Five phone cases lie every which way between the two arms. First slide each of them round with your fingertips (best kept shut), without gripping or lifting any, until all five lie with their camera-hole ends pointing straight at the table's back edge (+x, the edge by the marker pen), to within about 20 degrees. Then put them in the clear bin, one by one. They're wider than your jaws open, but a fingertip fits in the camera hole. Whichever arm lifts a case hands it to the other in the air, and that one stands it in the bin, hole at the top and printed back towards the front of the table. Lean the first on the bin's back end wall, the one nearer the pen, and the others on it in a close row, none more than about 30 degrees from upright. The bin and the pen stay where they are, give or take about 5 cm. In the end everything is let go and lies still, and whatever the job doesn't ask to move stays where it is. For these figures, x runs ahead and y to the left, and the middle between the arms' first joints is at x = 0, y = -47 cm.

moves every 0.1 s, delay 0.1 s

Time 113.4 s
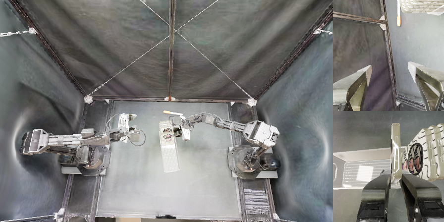C565 R509782341431569478486517598010 L460749350547561564491575434061

hold
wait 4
R501500501501500500514
R501500500501500500505
hold
hold
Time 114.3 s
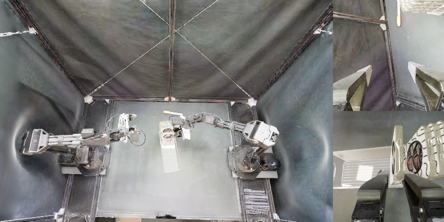C565 R510783342431569478486517598015 L460749350547561564491575434061

hold
R500498500
hold
R508496501
R517493502
R521490504
R522489505
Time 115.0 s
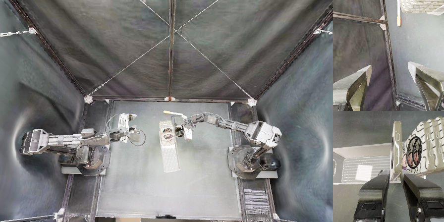C565 R514781342431569479486516598014 L460749350547561564491575434061

R522478504499500500540
R522465503499500500540
R520462502499500500534
R518463502500500500515
R509475502500500500505
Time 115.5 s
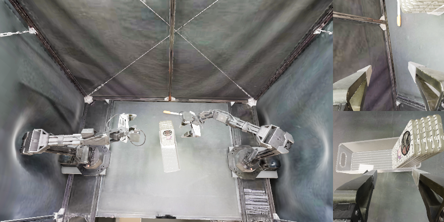C565 R524769343431569478486516598061 L460749350547561564491575434061

R502487503
R498495502
R497496502
R497497502
R497497502
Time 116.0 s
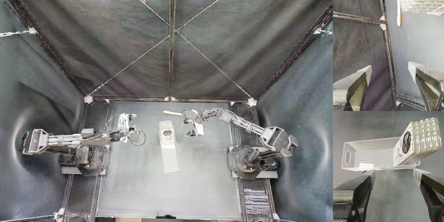C565 R525766343431569478485516598061 L460749350547561564491575434061

R497498502
R498500502
hold
hold
hold
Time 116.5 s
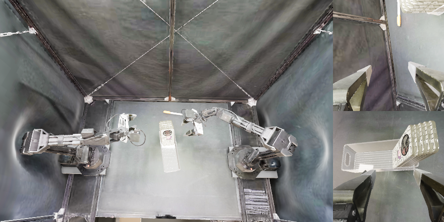C565 R524765344431569479486516598061 L460749350547561564491575434061

hold
hold
hold
hold
hold
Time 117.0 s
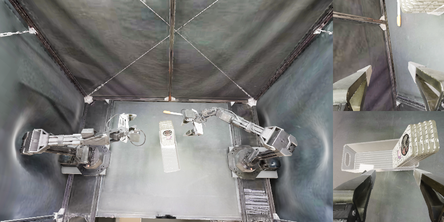C565 R524765344431569479486516598061 L460749350547561564491575434061

hold
hold
hold
hold
hold
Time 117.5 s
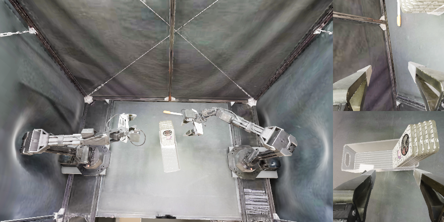C565 R524765344431569479486516598061 L460749350547561564491575434061

hold
hold
hold
hold
hold
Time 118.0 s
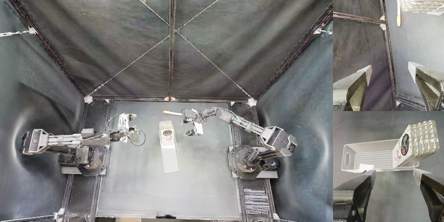C565 R524765344431569479486516598061 L460749350547561564491575434061

done
